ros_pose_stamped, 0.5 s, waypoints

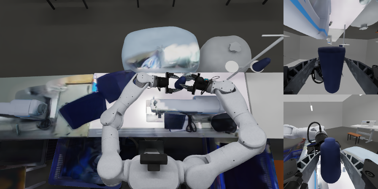R 496 -187 360, 32 91 -26, 92 -36 -12, 50. L 490 -181 322, -7 -99 -15, 100 -6 -8, 77. Camera 145 18 1352, 26 5 -97, 1 -100 -5
right_pose: {position: {x: 0.4956, y: -0.1875, z: 0.3600}, orientation: {x: -0.676, y: -0.418, z: -0.473, w: 0.380}}
right_gripper: {position: 0.0500}
left_pose: {position: {x: 0.4899, y: -0.1813, z: 0.3219}, orientation: {x: 0.535, y: 0.538, z: -0.494, w: 0.424}}
left_gripper: {position: 0.0772}

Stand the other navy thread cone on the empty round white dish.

right_pose: {position: {x: 0.4948, y: -0.2641, z: 0.3738}, orientation: {x: -0.723, y: -0.341, z: -0.509, w: 0.318}}
right_gripper: {position: 0.0356}
left_pose: {position: {x: 0.4947, y: -0.1221, z: 0.3318}, orientation: {x: 0.535, y: 0.539, z: -0.494, w: 0.423}}
left_gripper: {position: 0.0775}
